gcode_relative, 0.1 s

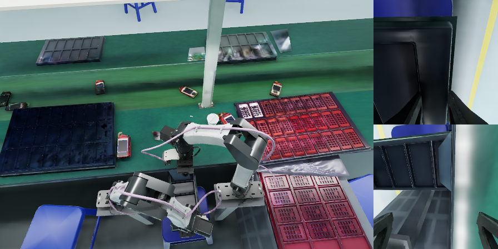R 119 -28 77, -16 1 -99, 99 -3 -16, 90. L -112 -17 -75, 0 2 -100, -100 -5 0, 26. Camera -197 -23 938, 53 -2 -85, -6 -100 -1

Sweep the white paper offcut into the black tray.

T1 G91 G1 X12.9 Y-6.1 Z-1.0 A-0.1 B0.1 C-1.5 S89.6
T2 G91 G1 X-2.3 Y-0.1 Z-2.0 A-0.1 B0.0 C0.2 S0.0
